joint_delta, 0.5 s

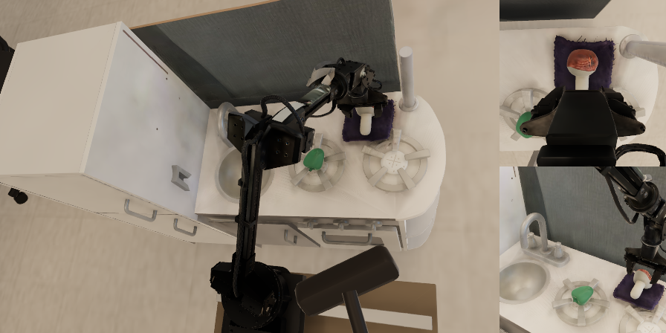R joints -20 49 -9 2 50 -21, 391 -144 84, 3 0 -100, -1 -100 0, 46. Camera 3 -244 845, 30 39 -87, 13 -92 -37

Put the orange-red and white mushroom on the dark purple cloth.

R500426554500524500506
